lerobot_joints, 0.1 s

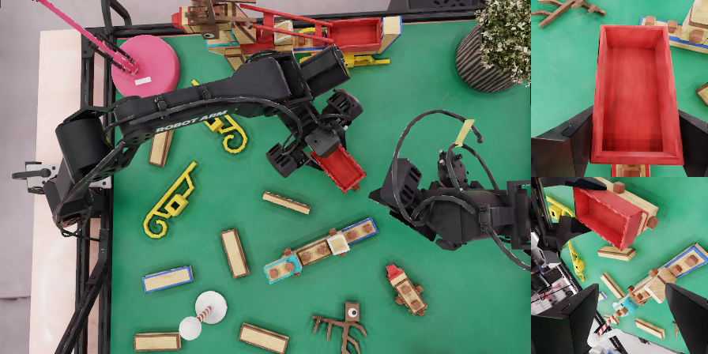R joints 3 69 46 -25 4 120, 0 -125 160, 5 67 -74, -47 -64 -61, 54. L joints 23 132 102 -45 38 68, 89 -39 74, -49 -44 -75, -65 76 -2, 52. Camera 13 -20 822, 5 13 -99, 0 -99 -13
{"right_j1.pos": 2.5, "right_j2.pos": 69.1, "right_j3.pos": 45.6, "right_j4.pos": -24.7, "right_j5.pos": 4.4, "right_j6.pos": 120.3, "right_grip.pos": 69, "left_j1.pos": 22.7, "left_j2.pos": 132.3, "left_j3.pos": 102.2, "left_j4.pos": -44.7, "left_j5.pos": 37.8, "left_j6.pos": 67.8, "left_grip.pos": 66}

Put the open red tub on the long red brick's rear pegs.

{"right_j1.pos": 5.7, "right_j2.pos": 68.1, "right_j3.pos": 46.7, "right_j4.pos": -25.8, "right_j5.pos": 5.8, "right_j6.pos": 104.3, "right_grip.pos": 86, "left_j1.pos": 20.8, "left_j2.pos": 130.6, "left_j3.pos": 103.5, "left_j4.pos": -46.4, "left_j5.pos": 41.1, "left_j6.pos": 59.4, "left_grip.pos": 48}
